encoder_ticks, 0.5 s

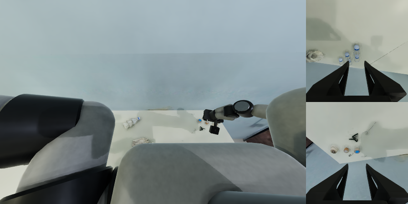R joints -28 90 -54 -125 -73 -19 -38, 403 -323 134, 36 -10 -93, 27 96 0, 47. L joints -12 119 -66 -125 -81 5 -7, 237 461 122, 36 14 -92, -37 93 0, 41. Torso joints 680. Base. Camera 63 58 655, 70 1 -71, 0 -100 -1
1731,3072,1437,629,1219,1834,1616,47,1908,3405,1302,630,1131,2103,1966,41,680,0,0,2048

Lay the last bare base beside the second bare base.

1731,3072,1437,629,1219,1834,1616,48,1896,3446,1272,599,1120,2112,1974,42,680,0,0,2048
